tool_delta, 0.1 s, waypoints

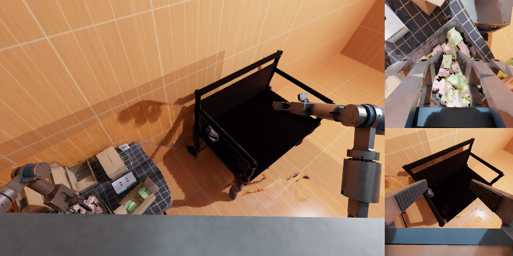R 406 581 580, 0 65 76, 100 1 -1, 93. L -509 952 211, 26 95 -15, -4 -15 -99, 32. Base. Camera 1049, 0 79 61, 100 0 0

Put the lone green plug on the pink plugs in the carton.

R500500500500500500500 L503501523499500501502 B500500500
